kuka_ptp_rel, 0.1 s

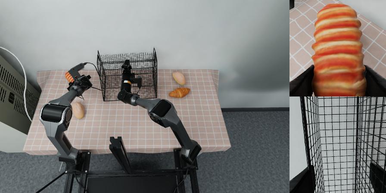R joints 50 128 -91 70 -58 37, 499 19 208, 100 -6 -4, -4 -2 -100, 67. L joints -10 103 -66 55 41 -89, 435 334 132, 52 46 -72, 65 -76 -2, 56. Camera -172 -42 1003, 50 -3 -87, -3 -100 2

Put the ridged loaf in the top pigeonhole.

R: GRIP(28.8)
L: GRIP(15.9)
